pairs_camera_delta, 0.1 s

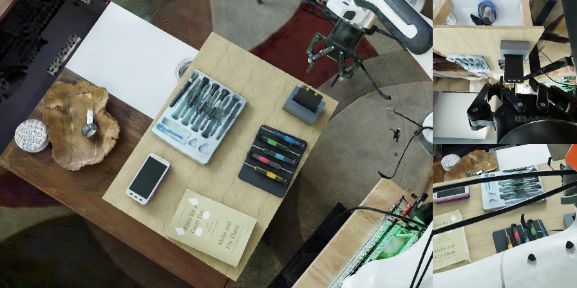R 279 -178 1345, -42 78 46, 84 53 -12, 71. Camera 1643, 0 -24 -97

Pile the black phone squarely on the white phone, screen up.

position x=-2 y=+6 z=+4 rotation rx=+0.5 ry=+0.8 rz=+0.3 grip=+16
